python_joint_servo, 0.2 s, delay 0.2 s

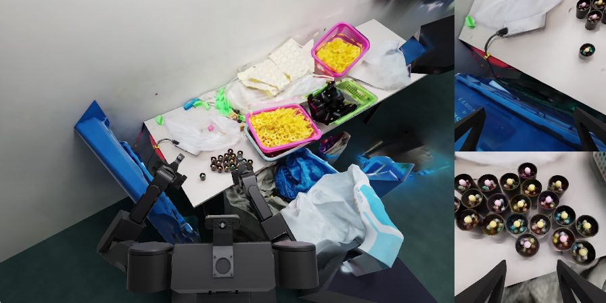R joints -18 7 27 -84 -12 -11 58, 506 -86 56, 62 16 -77, 26 -96 1, 55. L joints 22 -34 -26 111 22 -4 -82, 448 231 191, 58 1 -81, -49 -80 -36, 99. Camera -117 -4 1301, 52 -1 -86, -2 -100 1
right.servo_j([-0.321, 0.122, 0.470, -1.466, -0.215, -0.186, 1.012])
right.gripper.move(0.055)
left.servo_j([0.391, -0.602, -0.461, 1.941, 0.392, -0.068, -1.439])
left.gripper.move(0.099)

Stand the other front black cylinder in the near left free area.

right.servo_j([-0.323, 0.116, 0.466, -1.466, -0.217, -0.185, 1.012])
right.gripper.move(0.056)
left.servo_j([0.395, -0.599, -0.462, 1.944, 0.391, -0.067, -1.447])
